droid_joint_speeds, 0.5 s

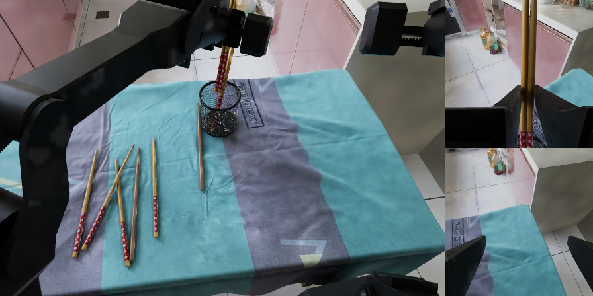R joints -20 69 75 -45 0 -1, 329 -350 287, 72 -26 -64, -33 -94 2, 86. L joints -34 117 103 -14 0 0, 501 -107 237, 74 -49 -46, -56 -83 0, 11. Camera 14 8 550, 56 -13 -82, -20 -98 1

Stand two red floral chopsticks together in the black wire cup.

[0.00, 0.00, 0.00, 0.00, 0.00, 0.00, 0.00, 0.00, -0.02, -0.29, 0.27, 0.00, 0.00, 1.00]
